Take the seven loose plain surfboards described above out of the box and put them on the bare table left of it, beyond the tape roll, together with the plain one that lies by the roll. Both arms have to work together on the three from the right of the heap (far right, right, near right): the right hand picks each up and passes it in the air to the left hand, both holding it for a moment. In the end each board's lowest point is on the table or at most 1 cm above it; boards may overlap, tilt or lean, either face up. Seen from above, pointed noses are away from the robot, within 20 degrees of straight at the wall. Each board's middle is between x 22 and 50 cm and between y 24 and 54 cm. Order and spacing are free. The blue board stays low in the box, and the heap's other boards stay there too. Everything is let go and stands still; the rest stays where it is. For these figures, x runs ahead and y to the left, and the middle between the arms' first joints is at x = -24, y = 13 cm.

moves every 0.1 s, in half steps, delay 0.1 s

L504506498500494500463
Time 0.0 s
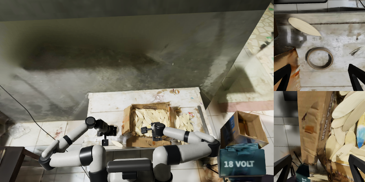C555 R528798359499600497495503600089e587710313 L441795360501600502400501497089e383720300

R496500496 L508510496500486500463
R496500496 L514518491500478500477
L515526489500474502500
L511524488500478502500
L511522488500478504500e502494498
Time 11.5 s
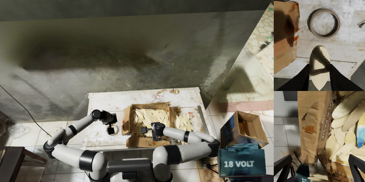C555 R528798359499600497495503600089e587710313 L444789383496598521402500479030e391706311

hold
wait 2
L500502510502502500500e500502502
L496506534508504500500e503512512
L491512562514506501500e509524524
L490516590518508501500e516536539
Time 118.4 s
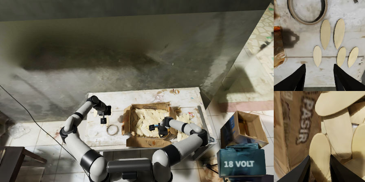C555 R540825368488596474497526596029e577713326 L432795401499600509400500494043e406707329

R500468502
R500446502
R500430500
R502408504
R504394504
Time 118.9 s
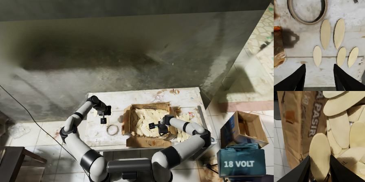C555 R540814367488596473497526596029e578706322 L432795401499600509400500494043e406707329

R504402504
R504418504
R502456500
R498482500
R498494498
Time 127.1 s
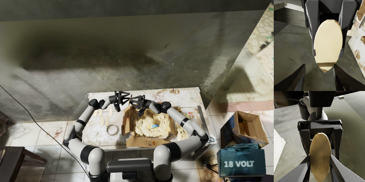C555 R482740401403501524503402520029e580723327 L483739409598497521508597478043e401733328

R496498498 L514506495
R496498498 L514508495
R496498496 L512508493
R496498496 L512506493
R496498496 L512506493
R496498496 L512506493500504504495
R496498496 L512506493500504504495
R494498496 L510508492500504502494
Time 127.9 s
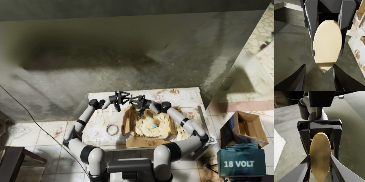C555 R482740401403501524503402520029e580723327 L483740409598498521507597478040e402733328

R496498496 L510504494500502502494
R496498496 L508504494500502502494
R496498496 L508502494500502500494
R496500496 L508502494500502500494
R496500496 L508500494500502500494
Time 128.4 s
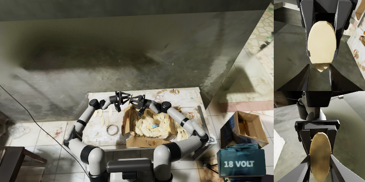C555 R482739401403501524504402520029e580723327 L483741409598498521506597478028e402733328

R496500496 L508498494500502500494
R496500496 L506496494500502500494
R494500496 L506496494500502500494
R496502496 L506496494502502500494
R496502496 L506496496502502500494
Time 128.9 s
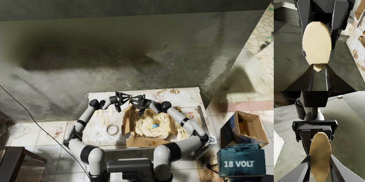C555 R482739401403501524504402519029e580723327 L484741409598499521506597478017e402733328

R496502496 L506494496500502500494
R496502496 L506492496500502500495
R496504496 L506494496502502500495
R496504496 L504494496502502500495
R496504496 L504494496500502498495
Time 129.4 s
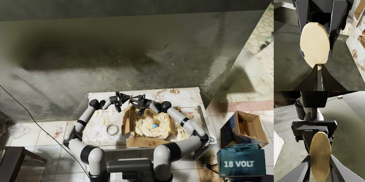C555 R482739401403500524504402519029e580723327 L484742409598499521505597478003e402733328

R496504496 L504492496
R496502496 L504496496
R496502496 L504496496
R496504496 L504496496502502500507
R496504496 L504496496
R496502496 L504494496
R496502496 L504494496
R496502496 L504494496
R496504496 L504494496
R496504496 L504494496
R496504498 L504494498
R496504498 L498494496500502498540
R496502498 L494494496500502498540
L490498496500502500540
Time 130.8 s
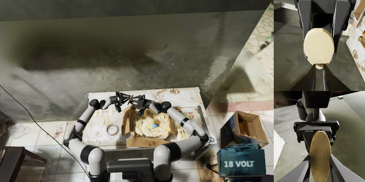C555 R482740400403501523504402520029e580723327 L484741409598499520505597478022e402733328

R498492502 L490502498500500500521
R500490502 L486508497498500500509
R500490504 L484510497
R502492504 L482510499
R502494504 L480510499
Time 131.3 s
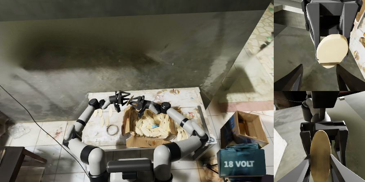C555 R481740400403502522503402521029e580723327 L483739408598499518505598479052e401732328

R504498504 L480510503
R504506502 L478508507
R504506502 L478508507
R504506502 L474508507
R504504502 L474508507498494502500
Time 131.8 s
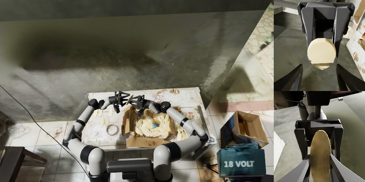C555 R481739400403501522504402520029e580723327 L483740406599498516505598479052e401732327

L478510509498494502500
L484506509
L486506509
L486506509
L486506509
L488506507
L490504506
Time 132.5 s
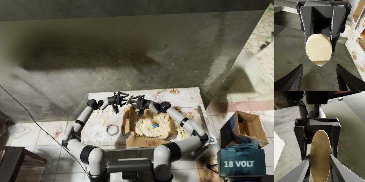C555 R481739400403501522504402520029e580723327 L481741406598500517504598479052e400732327

L494500506
L496498504
hold
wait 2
L506498500500504500500
L510498500500506500500
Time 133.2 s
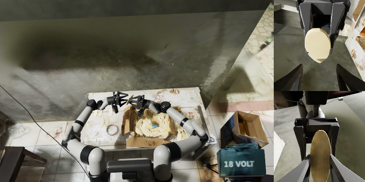C555 R481739400403501522504402520029e580723327 L479741407598500519505597478052e400732327

L512500499500506502500
L516496497502508502500
L514498497502508502500
L514500497500510502500
L514502495500510502500
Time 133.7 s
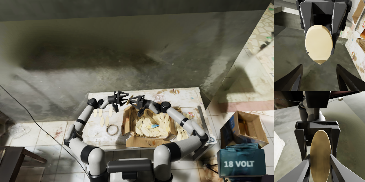C555 R481739400403501522504402520029e580723327 L481741408599499515504597478052e403732329

L514500497502508502500
L516498497502508504500
L516500497502508504500
L516498497502510502500
L514502495500510502500
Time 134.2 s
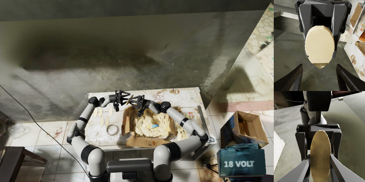C555 R481739400403501522504402520029e580723327 L483741408600500509502598478052e406732332

L514498497500508502500
L516498497502508504500
L512502495502506504500
L508502494
L504502494
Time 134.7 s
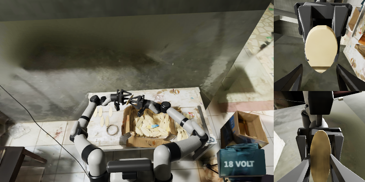C555 R481739400403501522504402520029e580723327 L485741408600501505500598478052e409732335

L504502494
L504502494
L504502494
L504504496
L504502496
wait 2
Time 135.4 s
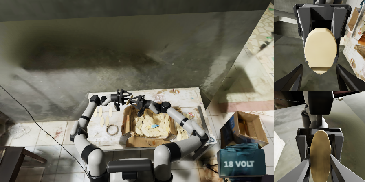C555 R481739400403501522504402520029e580723327 L486741408600501504500598478052e410732335

hold
L500502500500502500495
L500500500500500500495
L500500502500500500494
L498500502500500498494
L498500502500500498494
L498498502500500498494
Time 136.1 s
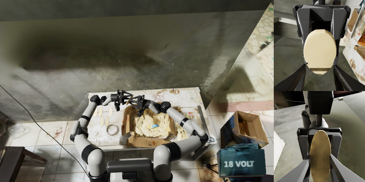C555 R481739400403501522504402520029e580723327 L486741408600501504499598478042e410732335

L500500500500500500494
L500500500500500500494
L500500500500500500494
L500500500500500500494
L500500500500500500494
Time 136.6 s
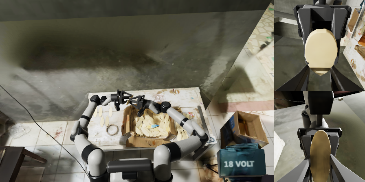C555 R481739400403501522504402520029e580723327 L486741408600501504500598478030e410732335

L500500500500500500494
L500500500500500500494
L500500500500500500495
L500500500500500500495
L500500500500500500507
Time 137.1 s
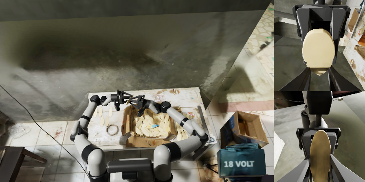C555 R481739400403501522504402519029e580723327 L486741408600501504500598478026e410732335

hold
hold
hold
R500500500500500500515
R500500500500500500515
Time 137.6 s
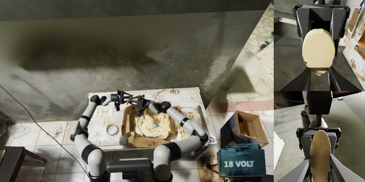C555 R481739400403501522504402519031e580723327 L486741408600501504500598478026e410732335

R500500500500500500509
hold
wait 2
R508502498
R514500497
R518500495
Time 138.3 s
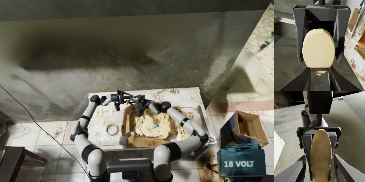C555 R482739400403501523503402520042e580723327 L486741408600501504500598478026e410732335

R516498495
R512496495e511514488
R510496494e511516488
R508502494
R508502492
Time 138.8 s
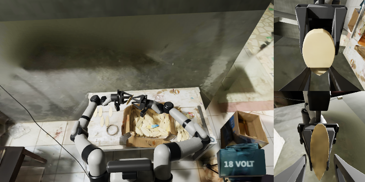C555 R486739400403501524504402519042e582724325 L486741408600501504500598478026e410732335

R506496492
R508496494
R508496496e506512492
R508496496e506514490
R508500494
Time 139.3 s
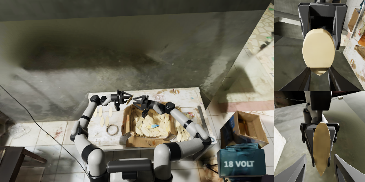C555 R488739399403501523504402519042e583724324 L486741408600501504500598478026e410732335

R508500492
R508498494
R506496494
R506496494
R506494496
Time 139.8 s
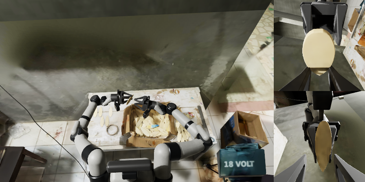C555 R490740398403502523503402520042e584725322 L486741408600501504500598478026e410732335

R502492496e504510494
R500492498e504512496
hold
hold
hold
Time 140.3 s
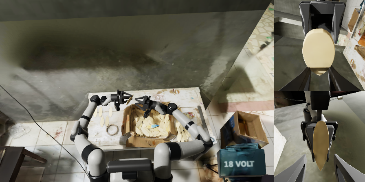C555 R491739398403501523504402519042e585726322 L486741408600501504500598478026e410732335

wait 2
L498506502500498502500e498498498
L496528506498496510500e496498498
L489556512497492520500e494500496
L481592515497488530500e492500494
L467618517496486540500e488500489
L451634518498484544500e486500489
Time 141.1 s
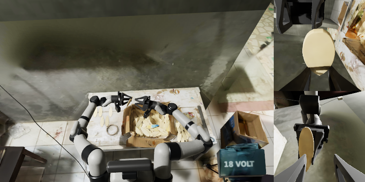C555 R491739398403501523504402520042e585726322 L484753410598517509485596477026e409732334

L431648519500482550500e485500487
L413660514499480556500e483502485
L393658511503482558500e483500483
L376652504507486560500e483500483
L362642502509488562500e483500483
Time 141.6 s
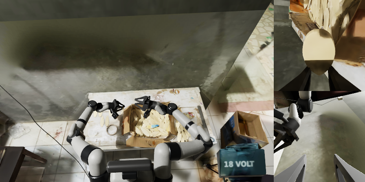C555 R491739398403501523504402520042e585726322 L464791413577560522445579474026e406731331

L350630497511490563500e481500481
L344612493513494561500e483498481
L342594487513498559500e483498481
L349574485513502557500e483498481
L359556486514506553500e485498483
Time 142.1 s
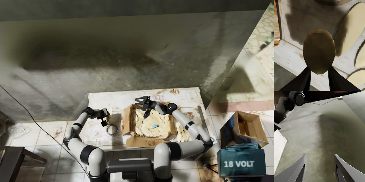C555 R491739398403501523504402520042e585726322 L427820412533588534411541479026e402731327

L375544484514510547500e487498485
L391532485512512541500e489500485
L407522486508512534500e491500488
L426514489507510526500e492500490
L448510490505508518500e494500492
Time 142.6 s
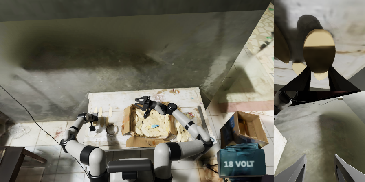C555 R491739398403501523504402520042e585726322 L399828410502591542401507490026e399730324

L470508491502506510500e496500496
L486506493e498500498
L496504496
L498502498
hold
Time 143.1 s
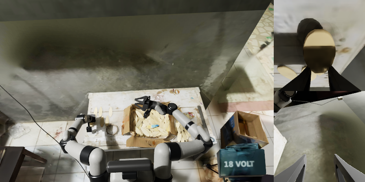C555 R491739398403501523504402520042e585726322 L393829409497590544400500493026e398730323

L498502498
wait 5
L500502498500500500519
L500502500500500500519
L500500500500500500511
hold
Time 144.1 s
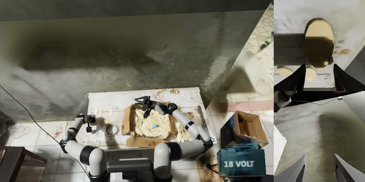C555 R491739398403501523504402520042e585726322 L393829409497590543400500493043e398730323

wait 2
L502472500
L502446498
L502414490
L503398482
L507398472
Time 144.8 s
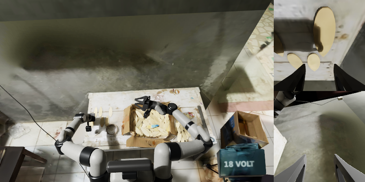C555 R491739398403501523504402520042e585726322 L396819406499590543400501495043e395722319

L507398470
L507412472
L505426478
L499460486
L498488492
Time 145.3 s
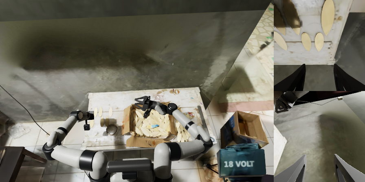C555 R491739398403501523504402520042e585726322 L399798401498590544400500494043e390707309

L498502496
L500502496
L500502496
L500502496
hold
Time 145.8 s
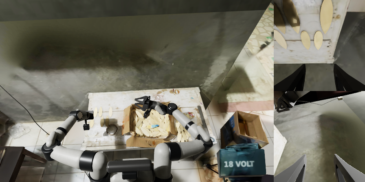C555 R491739398403501523504402520042e585726322 L398797401497590544400500494043e390706309

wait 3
R498510504498502498500e498500502
R489538512492502490500e492498510
R481582521483504479500e481498521
R473618525477506467500e471496531
R469644519476504457500e464492536
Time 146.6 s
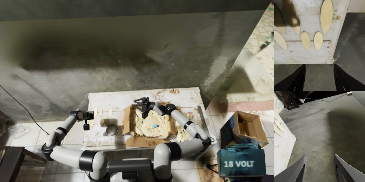C555 R488751400404513524494404528042e582725324 L398797400497590544400500494043e390706309

R476662507478502447500e456486542
R494676498479500437500e450482542
R518674491481496431500e448476542
R546658494487496429500e446472538
R566632497493496432500e451470532
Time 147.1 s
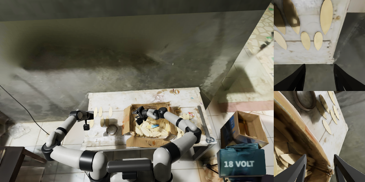C555 R489796398425565516448429548042e572722333 L398797400497590544400500494043e390706309

R576600505499496440500e457472524
R569564513502496452500e465476518
R547532512503498470500e479484511
R518510509503500488500e492492504
R506504506
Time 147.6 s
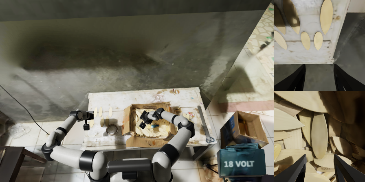C555 R503816398456589512424456548042e563717338 L398797400497590544400500494043e390706309

R504504504
R506504502
R504502502
R504502502
R504502502
hold
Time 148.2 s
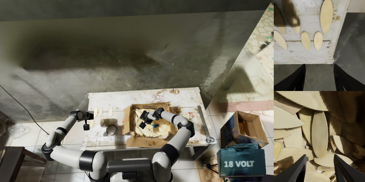C555 R504816398457590512424457548042e563717338 L398797400497590544400500494043e390706309

hold
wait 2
R498506500
R496512500
R492514500
R492514498
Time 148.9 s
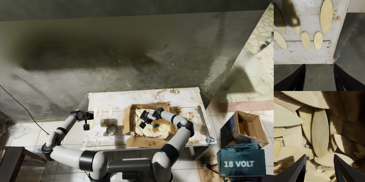C555 R504817399458590513423458548042e562717339 L398797400497590544400500494043e390706309

R492512500
R494510502
R494510500
R492508500
R492508502
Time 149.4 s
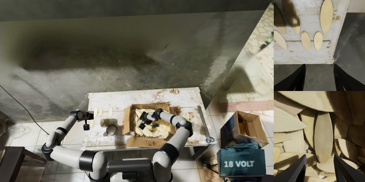C555 R503821398459590512422459548042e561719340 L398797400497590544400500494043e390706309

R492508504
R492506504
R490506502
R490506502
R492508502
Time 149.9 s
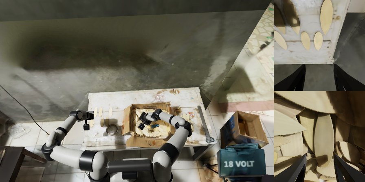C555 R502823399459591512422459548042e560721340 L398797400497590544400500494043e390706309

R494508502
R494502504
R494500504
R494498504
R496498500
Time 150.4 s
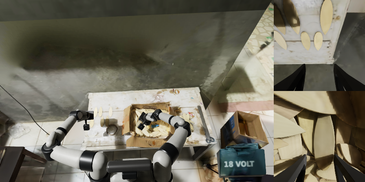C555 R501824399459591512422459548042e560722341 L398797400497590544400500494043e390706309

R496498500
hold
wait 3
R498502500
R496506502
R498508502
